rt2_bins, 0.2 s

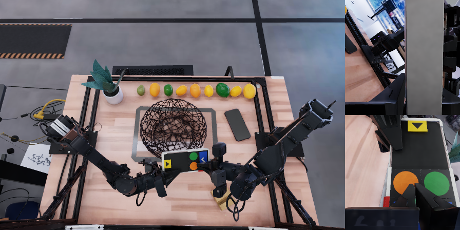R -160 -83 275, 27 82 -50, 84 6 54, 0. L -176 -3 251, 34 -94 1, -52 -18 83, 13. Camera -308 14 1038, 41 1 -91, 1 -100 0

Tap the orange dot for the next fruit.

0 125 130 126 128 128 128 255 128 128 128 128 128 128 255
